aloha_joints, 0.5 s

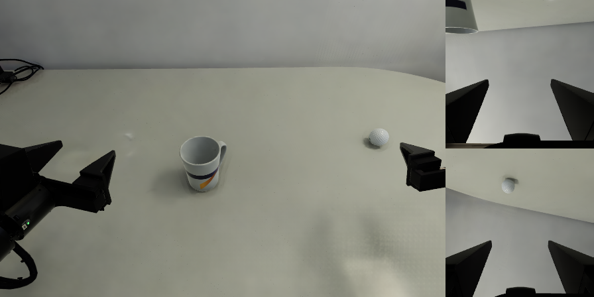R joints -12 57 18 18 -12 -16, 322 -324 177, 93 2 -37, -9 98 -18, 89. L joints -16 45 8 24 -4 1, 289 222 194, 96 -19 -19, 20 98 4, 88. Camera 32 2 462, 70 3 -71, 1 -100 -2
[-0.277, 0.777, 0.148, 0.425, -0.074, 0.026, 1.00, -0.205, 0.987, 0.310, 0.310, -0.204, -0.279, 1.00]

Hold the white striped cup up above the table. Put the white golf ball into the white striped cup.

[-0.477, 1.234, 0.292, 0.603, -0.086, -0.001, 1.00, -0.539, 1.818, 1.058, -0.232, -0.809, -1.003, 1.00]
